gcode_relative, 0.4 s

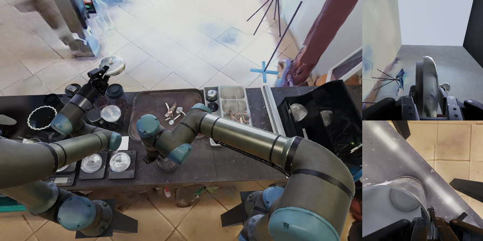R 220 85 169, 0 0 -100, -70 72 -1, 5. L 556 290 376, 90 -43 0, 0 0 100, 36. Camera -103 1 1059, 50 -3 -87, -5 -100 0

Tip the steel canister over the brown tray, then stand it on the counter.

T1 G91 G1 X0.1 Y-0.8 Z-4.3 A0.0 B0.0 C0.0 S0.2
T2 G91 G1 X0.0 Y0.0 Z0.0 A0.0 B0.0 C0.0 S0.4
